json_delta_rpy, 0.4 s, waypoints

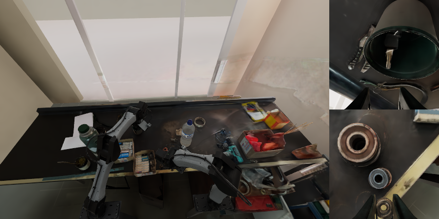R 204 -157 77, 30 -36 -88, -72 -69 4, 17. L 521 145 112, 43 25 -87, -78 59 -22, 29. Camera -91 -37 907, 67 -4 -74, -7 -100 0

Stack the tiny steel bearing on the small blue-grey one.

{"right": {"position": {"x": 2.9, "y": 1.8, "z": -0.7}, "rotation": {"roll": 0.2, "pitch": -2.7, "yaw": 0.3}, "grip": 0.02}, "left": {"position": {"x": 0.1, "y": 0.0, "z": 1.1}, "rotation": {"roll": -0.1, "pitch": -0.3, "yaw": 0.0}}}
